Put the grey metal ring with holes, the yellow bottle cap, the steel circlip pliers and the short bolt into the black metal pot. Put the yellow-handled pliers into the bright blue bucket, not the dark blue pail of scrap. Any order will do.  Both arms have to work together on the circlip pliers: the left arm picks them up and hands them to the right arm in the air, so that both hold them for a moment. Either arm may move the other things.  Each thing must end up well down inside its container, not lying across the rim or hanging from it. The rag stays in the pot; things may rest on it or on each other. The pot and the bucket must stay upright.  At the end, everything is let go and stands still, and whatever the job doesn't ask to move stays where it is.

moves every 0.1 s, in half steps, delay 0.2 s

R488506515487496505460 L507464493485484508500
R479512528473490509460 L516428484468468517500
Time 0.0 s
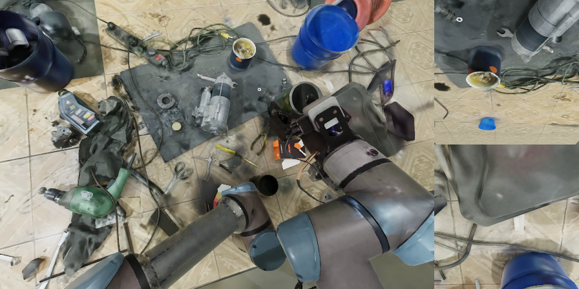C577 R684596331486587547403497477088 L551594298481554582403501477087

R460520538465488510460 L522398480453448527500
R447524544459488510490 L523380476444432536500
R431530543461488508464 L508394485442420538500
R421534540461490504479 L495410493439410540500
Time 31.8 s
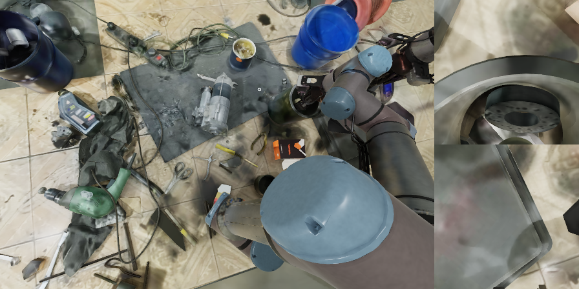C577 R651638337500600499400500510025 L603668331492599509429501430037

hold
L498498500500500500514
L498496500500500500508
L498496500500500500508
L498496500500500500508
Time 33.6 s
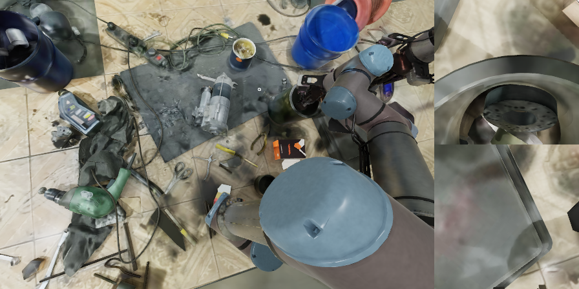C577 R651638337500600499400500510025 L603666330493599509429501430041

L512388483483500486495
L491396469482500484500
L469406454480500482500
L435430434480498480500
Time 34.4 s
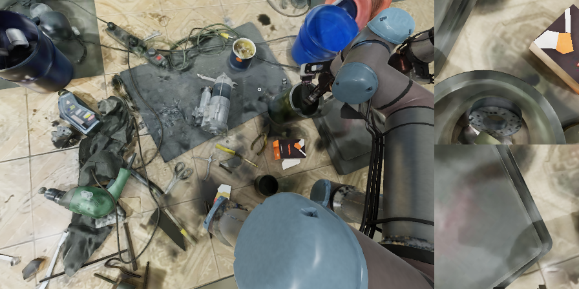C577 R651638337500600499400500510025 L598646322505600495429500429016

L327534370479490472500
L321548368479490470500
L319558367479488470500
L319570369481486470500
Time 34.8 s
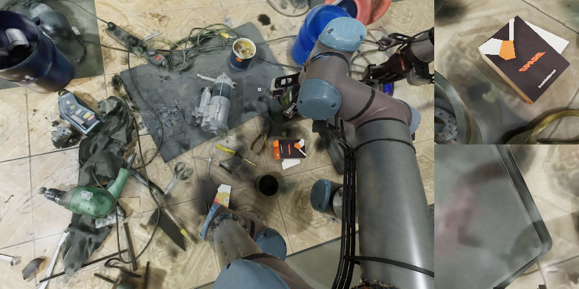C577 R651638337500600499400500510025 L578647308516598486431501427016

L319580371481486472500
L321590376481484472500
L322598378481484474500
L328608384479484476500
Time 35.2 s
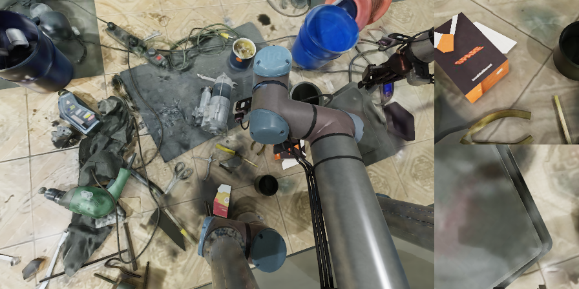C577 R651638337500600499400500510025 L556655293529594480436503424016

L331618389476484477500
L344622400476484479500
L355624410476484479500
L395596434482488484500
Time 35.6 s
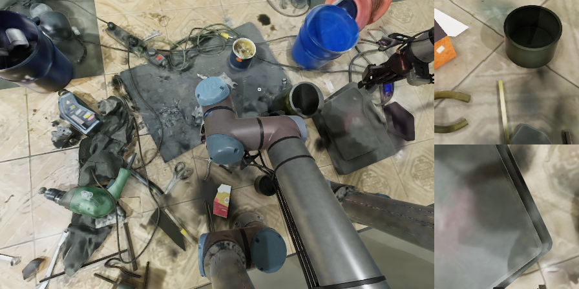C577 R651638337500600499400500510025 L535667280539588474441503419016

L431566454487492489500
L463538474493496493500
L481520488
L490510495
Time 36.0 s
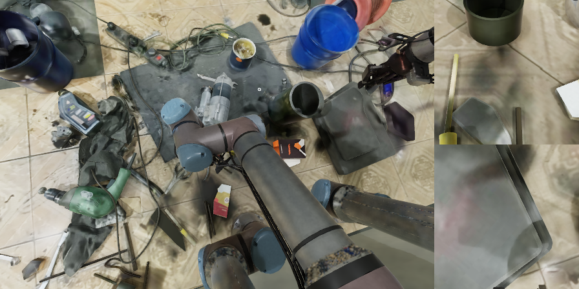C577 R651638337500600499400500510025 L521679271547583470446500416016

L496506498
L498504500
hold
hold
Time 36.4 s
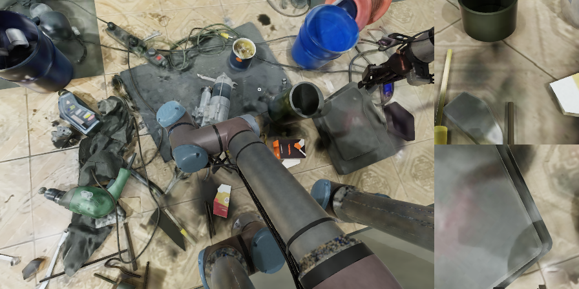C577 R651638337500600499400500510025 L519681270548582469446500416016

hold
L515510490502500504500
L532516479503500506500
L556528464507498513500
L574536452508498515500
L580542448510498517500
L580548446510498515500
L565548455507500511500
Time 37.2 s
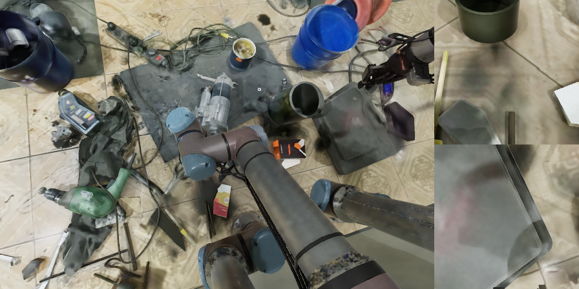C577 R651638337500600499400500510025 L525684267544585471446499416016

L550548463505500509500
L537546474
L528542481
L520532486
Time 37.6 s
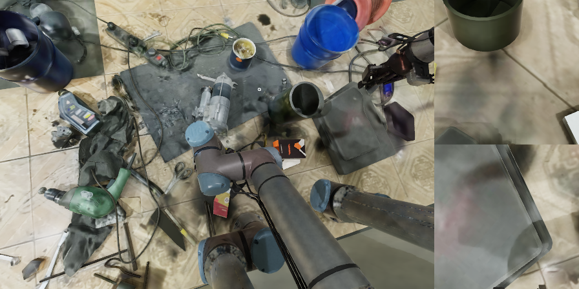C577 R651638337500600499400500510025 L533689261540588474447499415016

L513522491
L509512493
L504506496
L502504496
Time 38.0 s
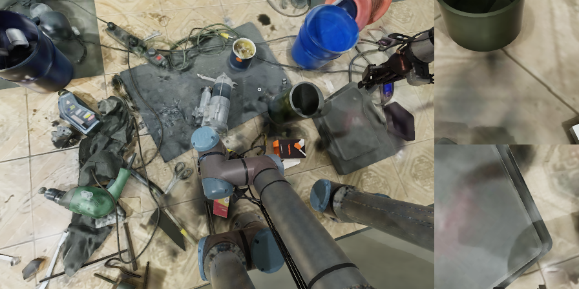C577 R651638337500600499400500510025 L535693260539589475447499415016

L502502498
hold
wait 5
L502502496500500498483
L502504496500500500483
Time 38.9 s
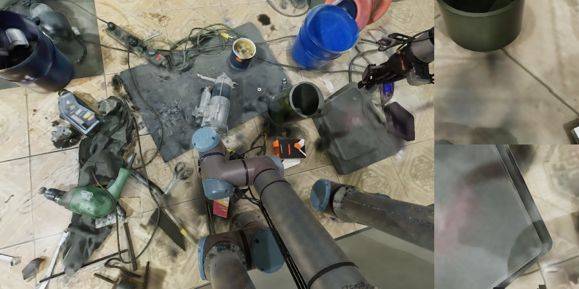C577 R651638337500600499400500510025 L536694260539589475447499415016

L500504498500500500483
hold
L500502500500500500490
L500502500500500500493
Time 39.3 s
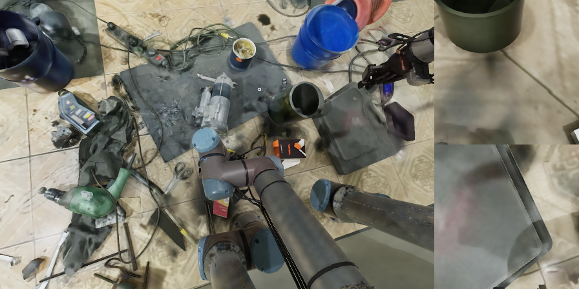C577 R651638337500600499400500510025 L536694259539588475447499415008

L500502500500500500493
L494488503500500500493
L487476507
L476452513
L467432523
L484412536500504504493
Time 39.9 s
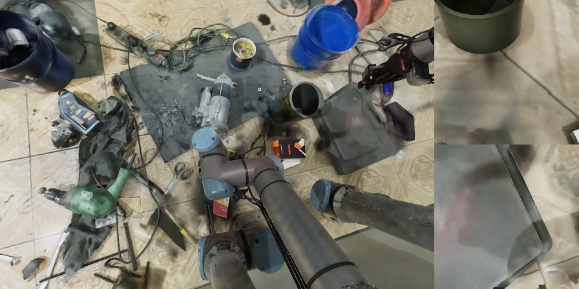C577 R651638337500600499400500510025 L536693259539588474447499415007

L501398548500506504493
L533388570497510506493
L559380587497514506493
L585376604499516508493
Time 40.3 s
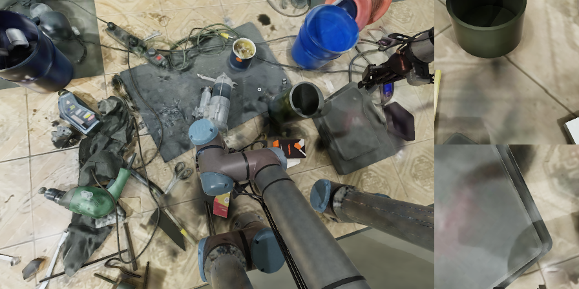C577 R651638337500600499400500510025 L534686262539588474446499416007

L606372616501516508493
L623372624505516511493
L637374630507516513493
L648380635510516515493
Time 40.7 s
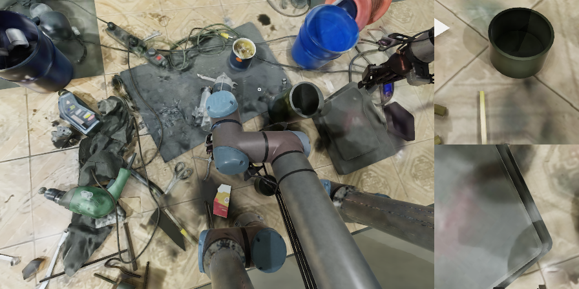C577 R651638337500600499400500510025 L543670275534589471441496419007

L656386636512516517493
L662398639514514518493
L668406641514514520493
L670422641516512518493
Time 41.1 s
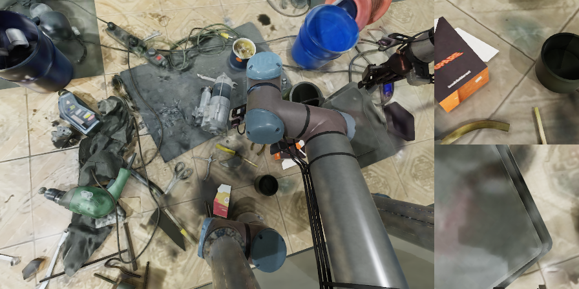C577 R651638337500600499400500510025 L560656291527592472436495423007

L672436640516512518493
L668456635516512518493
L665472631516510518493
L652494619514510518493
